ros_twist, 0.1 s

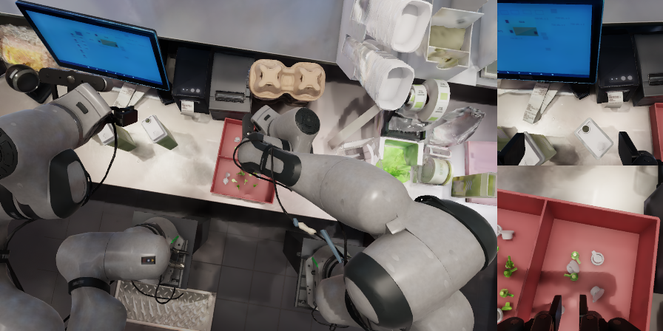R 364 24 75, -6 35 -94, 99 15 0, 21. L 348 366 395, 46 2 -89, 0 -100 -3, 89. Camera 183 15 1104, 11 2 -99, 16 -99 0

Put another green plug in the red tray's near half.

right_twist: {linear: {x: 0.002, y: 0.024, z: -0.022}, angular: {x: -0.31, y: 0.00, z: 0.01}}
right_gripper: {position: 0.021}
left_twist: {linear: {x: 0.000, y: 0.000, z: 0.000}, angular: {x: 0.00, y: 0.00, z: 0.00}}
left_gripper: {position: 0.089}
